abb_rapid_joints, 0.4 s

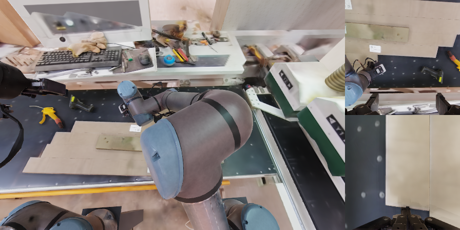R joints 118 -53 96 -150 -101 -57, 588 130 23, 34 -3 -94, -93 9 -34, 0. L joints 71 -126 112 -103 -82 -14, 377 328 420, 47 -2 -88, 4 100 0, 88. Camera 74 -8 762, 52 -5 -85, -6 -100 2
T_ROB_R: MoveAbsJ [118.5,-52.6,96.2,-149.9,-101.5,-56.7], vmax, fine, tool0;
T_ROB_R: g_MoveTo 0.0;
T_ROB_L: MoveAbsJ [71.0,-125.6,112.5,-103.1,-82.4,-14.5], vmax, fine, tool0;
T_ROB_L: g_MoveTo 87.6;

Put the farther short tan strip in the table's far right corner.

T_ROB_R: MoveAbsJ [115.7,-55.1,100.7,-152.5,-100.7,-59.4], vmax, fine, tool0;
